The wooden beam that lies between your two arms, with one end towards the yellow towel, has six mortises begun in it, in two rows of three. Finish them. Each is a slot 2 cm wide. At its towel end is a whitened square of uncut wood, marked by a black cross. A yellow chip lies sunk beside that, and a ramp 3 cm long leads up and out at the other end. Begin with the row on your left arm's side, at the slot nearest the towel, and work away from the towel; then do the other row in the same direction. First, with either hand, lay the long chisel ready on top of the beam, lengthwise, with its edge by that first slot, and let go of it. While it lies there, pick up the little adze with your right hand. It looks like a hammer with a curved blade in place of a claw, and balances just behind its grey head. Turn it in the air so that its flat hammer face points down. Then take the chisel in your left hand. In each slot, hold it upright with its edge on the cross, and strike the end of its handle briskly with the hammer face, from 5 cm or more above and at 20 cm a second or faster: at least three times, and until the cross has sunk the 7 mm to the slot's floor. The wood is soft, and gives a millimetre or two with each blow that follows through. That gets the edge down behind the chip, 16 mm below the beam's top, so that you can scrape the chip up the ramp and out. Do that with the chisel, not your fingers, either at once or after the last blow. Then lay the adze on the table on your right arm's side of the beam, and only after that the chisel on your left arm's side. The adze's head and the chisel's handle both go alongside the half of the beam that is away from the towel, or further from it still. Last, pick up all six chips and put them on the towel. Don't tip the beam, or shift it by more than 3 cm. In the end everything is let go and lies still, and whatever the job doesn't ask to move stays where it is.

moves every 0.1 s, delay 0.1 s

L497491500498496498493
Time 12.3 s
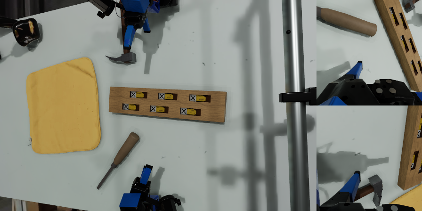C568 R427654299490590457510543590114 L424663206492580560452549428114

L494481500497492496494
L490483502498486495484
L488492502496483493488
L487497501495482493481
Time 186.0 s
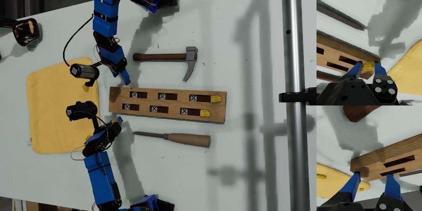C568 R408657271477584451413504549041 L395658239484591539590496544025

R537498497503483499500 L466503494504488502490
R537498496502482500500 L465502495505488503490
R537498495502482500500 L465503495505488503490
R537499494503482500500 L466504495504489503490
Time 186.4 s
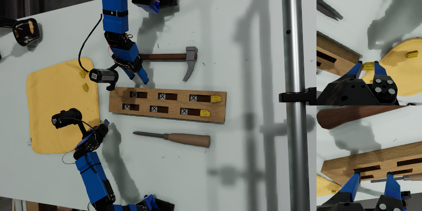C568 R423656270490587451404504526041 L381662236476590538580496559025

R537500492502482500500 L465503495504490504490
R536499491502482500500 L465502495504490504490
R536501491503483500500 L465502494504490504490
R535501489502484500500 L465502494504490504490
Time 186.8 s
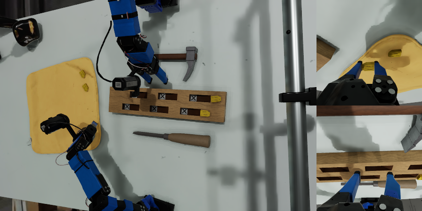C568 R438656266502588453400504502041 L367665234467586538571496570025

R535501488503485500500 L479500496503494503490
R535501487502486500500 L494496499502499502490
R535502488502486500500 L499495501
R535502488503487501500 L498494502
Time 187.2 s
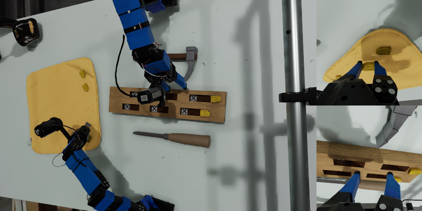C568 R451657261510590457402503483041 L362666232465586537567496574025

R522501493501492500500 L498495501
R519500494500494500500 L498495501
R522501492501493501500 L500498500
R523501492501492501500 L499497500
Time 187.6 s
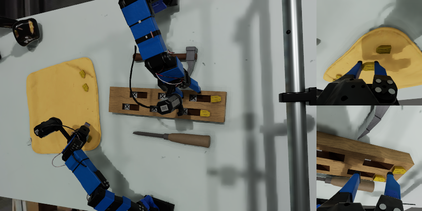C568 R460657257514591461404503473041 L362666232464585537567496574025

R513501496501496500500 L499497501
R511501497501497500500
R513500497501496500500
R513500497500496500500
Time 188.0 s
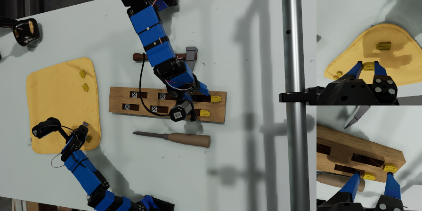C568 R465658255516592463405503468041 L361664233463584539567496574025

R511500497
R510500498501497500500
R510500498
R510500498500497500500
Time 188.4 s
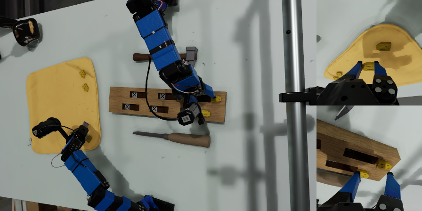C568 R468658254516592464406503465041 L361665233463584539567496574025

R510501499
R506501500
R503500500
R503499500
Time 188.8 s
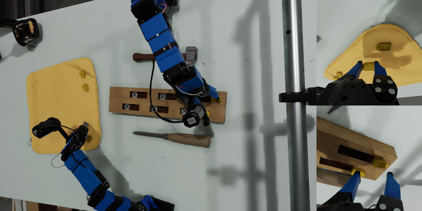C568 R470658253517592464407503463041 L361665233463584539567496574025

R503499500
R502500501
R502500501
R502500501
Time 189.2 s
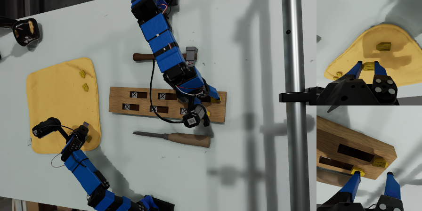C568 R470658253517592464407503463041 L361665233463585539567496574025

hold
hold
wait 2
R506507501501498501500 L500508499
R511512502502496501500 L500514500
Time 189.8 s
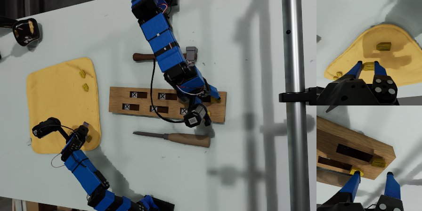C568 R471659253517592465408503462041 L361666233463585538567496574025

R509509502501497501500 L500511500
R504508500 L499502500501499500514
R502510499501500500500 L499501500500499500513
R501508500 L499500500500500501511
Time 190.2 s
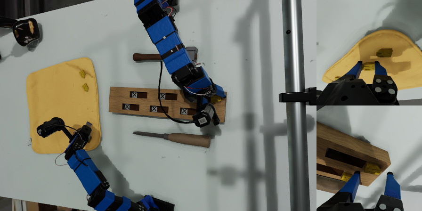C568 R473664254517593467409503459041 L361669233464585538567496574035

R501506500
R500506500
R500507500
R500506500
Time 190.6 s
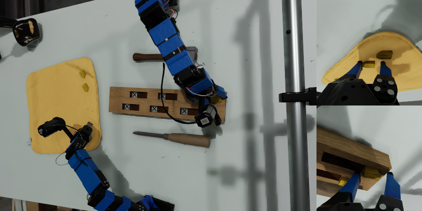C568 R474665254518593467409503459041 L362669232464585537567496574037

R502503502501499501482
R505501503501498500482
R506500502500498500488
R502501501500499500473
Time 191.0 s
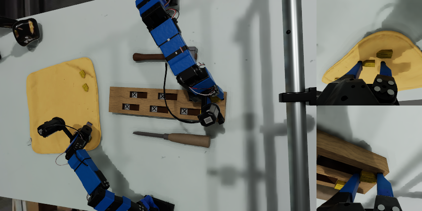C568 R475666254518593468410503457027 L361669233464585538567496574037

R500501501500500500473
R500501501500500500474
hold
hold
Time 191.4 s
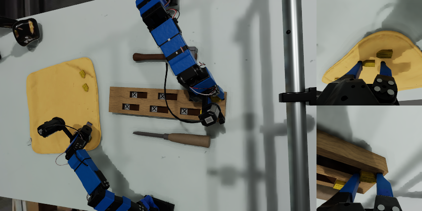C568 R475666254518593468410503457026 L361669233464585538567496574037

hold
hold
hold
hold
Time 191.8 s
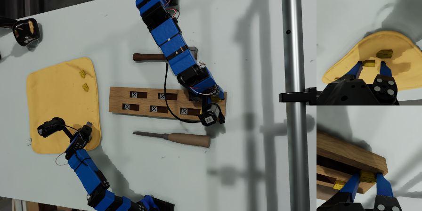C568 R475666254518593468410503457026 L361669233464585538567496574037

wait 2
R496487501499501500490 L505488501500501500500
R491474502498502499490 L510476502501503501500
R480477504497506498490 L522480504501506500500
R469487507497509498490 L534494505498509498500
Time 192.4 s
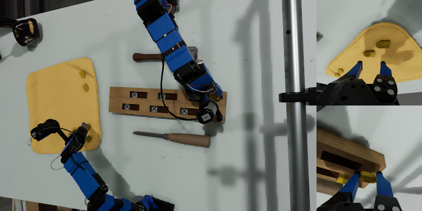C568 R473660257518592466409503458026 L365661232463584540569496572037

R463495509498511499490 L538499507498511498500
R464495509497511499490 L536496506499511499500
R464496508497512499490 L537497506498512498505
R464496508497513499490 L536496506498512499505
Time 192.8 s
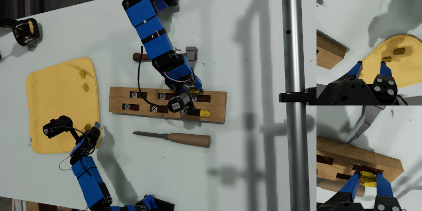C568 R458659261514591462404503473026 L380660234471586543579496561039

R464496508497513499490 L536496507499512499500
R464495508497514499490 L536497507499512499500
R464496508497515499490 L536498506499513499500
R464496508496516500490 L536497505499514499500
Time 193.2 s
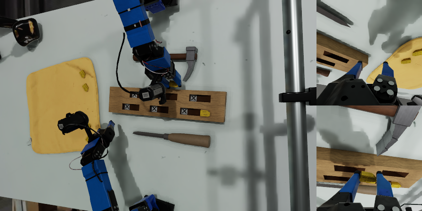C568 R444658266506590457400503491026 L395658237480586546589496545042

R464496508496516500490 L536497506499514499500
R463497508497517500490 L536498505499514499500
R463497507496518500490 L537499505498515499500
R463498507496518501490 L537500504498515499500
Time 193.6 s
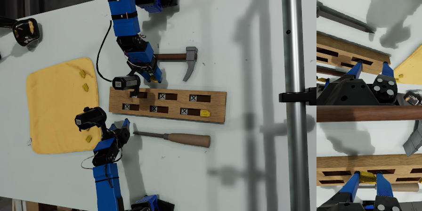C568 R432658269497588454401503512026 L408656239489586550596496529042

R463498506497518501490 L537499504499515499500
R462499506497518501490 L536500504498515499500
R462500506496519501490 L536500504498515499500
R462500507497518501490 L537501504498515500500
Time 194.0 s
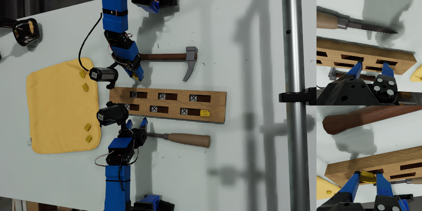C568 R415657272482586452408503539026 L425656241501587550600496505042

R463501507498517501490 L537503504498514500505
R462501506497517502490 L536503504498514500505
R461501504497516502490 L536502503498513500500
R461501504497515502490 L537503503497513500500
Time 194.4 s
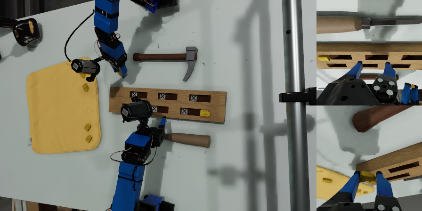C568 R400659275470585456420503560026 L440656242511587547599496484046

R462501503497514503490 L536503504498513500500
R462502504497513502490 L536502503498512500500
R461503504498513503490 L536502503498512500500
R461503503497512503490 L537503503498512500500
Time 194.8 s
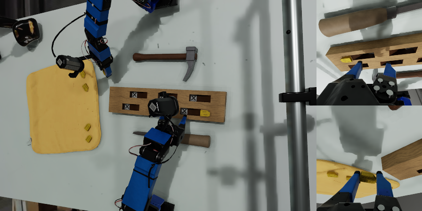C568 R386660277460582460432503573026 L455657244519588543594496467046

R461502503497511503490 L522502501498506500500
R461503504498510503490 L507500499
R461503504498510503490 L501501499
R462504505498509502490 L501502498
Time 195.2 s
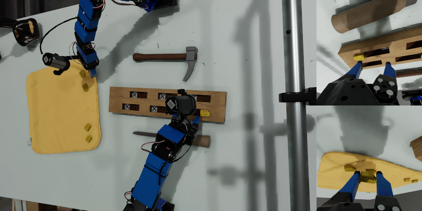C568 R370662277451579463443503582026 L460657245521588542592496462046

R477501503499506502490 L501502498
R480501503499505502490 L501502498
R475501503499505502490 L501502499
R475502505499506502490
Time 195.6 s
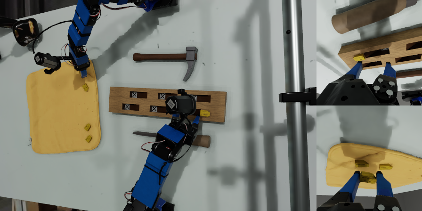C568 R361663278447578465449503586026 L460658245521589541593495462046

R485500504499504501490
R488500503
R486500503500503501490
R485500504499503502490
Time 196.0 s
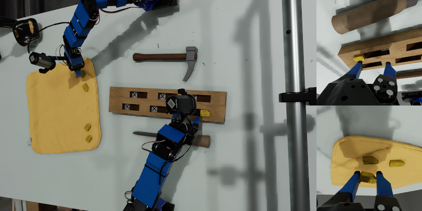C568 R356664278446577466451503587026 L460658245521589541593495463046

R488500503499503502490
R490499503
R490500504
R490500504500502501490
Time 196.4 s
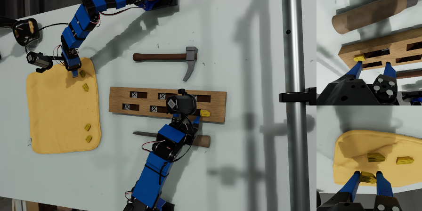C568 R352664279444576467453503588026 L460658245521589541593495462046

R490500504499503501490
R493500503
R495498503
R497498503
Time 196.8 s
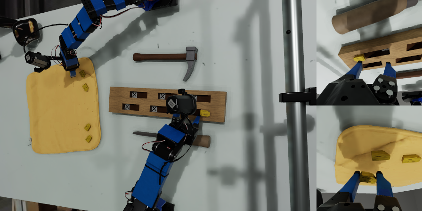C568 R350665279443576468454503589026 L460658245521589541593495462046

R497498502
R497499503
R498499503
R498499502
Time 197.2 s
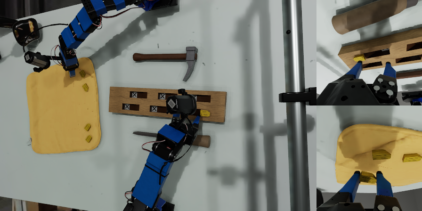C568 R350665279443575468455503589026 L460658245521589541593495462046

hold
hold
hold
hold
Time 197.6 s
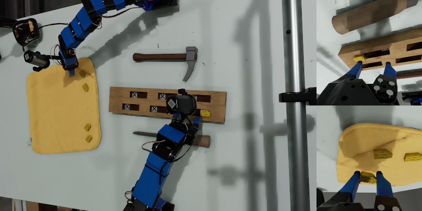C568 R350664280442575468455503589026 L460658245521589541593495462046

R500508501 L509503500500503500500
R500516501 L519506501500506500500
R501512501501500500514 L521507501499507501500
R501503500501500500511 L518506502499506501500
R500500500500500500509 L512508502500503500500
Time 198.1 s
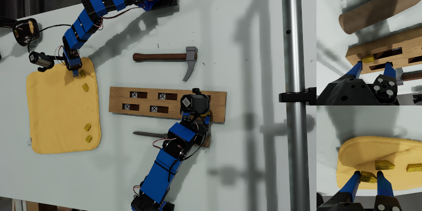C568 R350669280443576469455503589036 L468661245523590537589495455046

L506510501499502500500
L501512501498501501500
L501509501
L501505501500500500500
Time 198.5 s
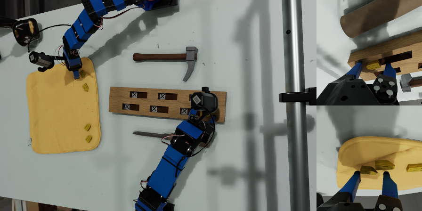C568 R350669280443576469455503589036 L469666245522591534589496454046

L498502502500499500478
L495501503500498500478
L493499504501498500485
L496500502500499500495
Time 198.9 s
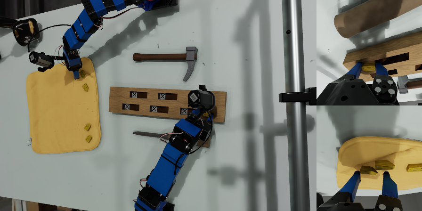C568 R350669280443576469455503589036 L467666246521591535590496456027

L496499503501499500500
L497499503501499500474
L498500502500499500474
L498500501500499500475
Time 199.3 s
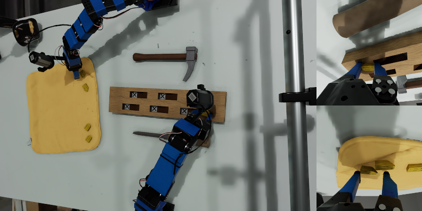C568 R350669280443576469455503589036 L467666246521591535590496457025

L498500501500500500475
L498500501500500500475
L498500501
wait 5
R501487500 L496487500503499499490
R502474501 L492475499505497497490
